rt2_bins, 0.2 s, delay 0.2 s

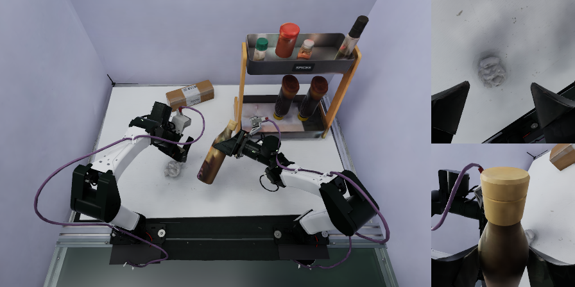R 279 0 198, 52 85 -3, 46 -31 -83, 58. L 288 172 119, 28 -37 -89, -60 -79 14, 95. Camera -161 19 949, 51 0 -86, 0 -100 0

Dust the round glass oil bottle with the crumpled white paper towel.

0 126 127 125 131 135 124 205 127 129 124 136 132 133 0
